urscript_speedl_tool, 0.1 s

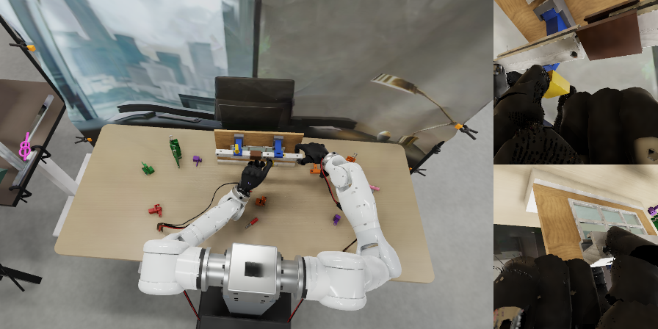R 235 1055 652, -70 71 0, -5 -6 -100, 18, tips -17 -136 202, -15 -159 195, -21 -125 110, -6 -125 109, 8 -117 98. L 110 1036 610, 73 21 65, 2 -96 29, 24, tips -13 126 205, -3 158 197, -19 123 108, -9 124 93, 8 116 92. Camera 1262, 2 86 50, 100 -2 0

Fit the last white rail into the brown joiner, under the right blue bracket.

speedl(in_tool([-0.002, 0.000, 0.005, 0.00, 0.00, 0.00]), a=5) # right
rq_move(255) # right
set_thumb([0.000, 0.000, 0.000]) # right
set_index([0.000, 0.000, 0.000]) # right
set_middle([0.000, 0.000, 0.000]) # right
set_ring([0.000, 0.000, 0.000]) # right
set_little([0.000, 0.000, 0.000]) # right
speedl(in_tool([0.000, 0.000, 0.000, 0.00, 0.00, 0.00]), a=5) # left
rq_move(255) # left
set_thumb([0.000, 0.000, 0.000]) # left
set_index([0.000, 0.000, 0.000]) # left
set_middle([0.000, 0.000, 0.000]) # left
set_ring([0.000, 0.000, 0.000]) # left
set_little([0.000, 0.000, 0.000]) # left
